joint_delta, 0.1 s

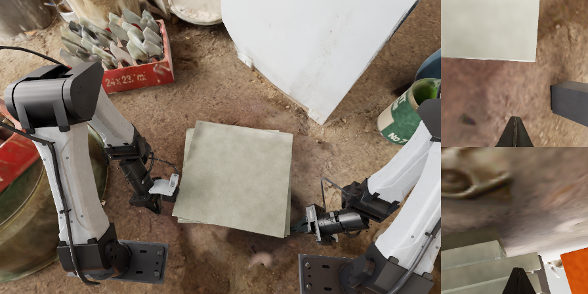R joints -22 149 29 -1 -36 60, 103 -184 49, -16 70 -70, -98 -4 18, 0. L joints 8 143 48 -33 12 100, 128 235 58, -56 -28 -78, -82 6 57, 0. Camera 53 11 776, 38 6 -92, 7 -100 -3

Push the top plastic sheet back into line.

R439476518438540414500 L482499495509508489500
